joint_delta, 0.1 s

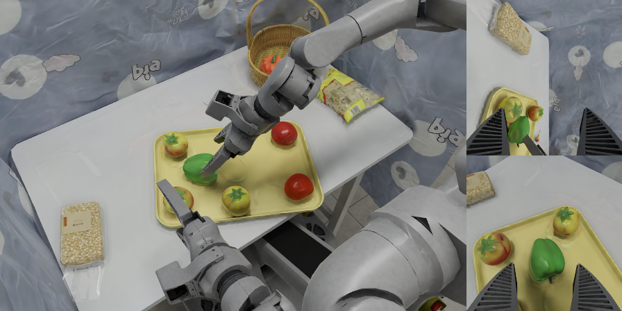R joints 4 -35 -103 -116 125 -32 -51, 489 76 95, 38 32 -87, 64 -76 0, 97. L joints 154 -17 -12 -163 -97 22 25, 361 248 185, 93 -3 -38, 38 0 93, 119. Camera -46 379 906, 50 -34 -80, -56 -83 0

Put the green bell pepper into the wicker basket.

R475531488550465506526501
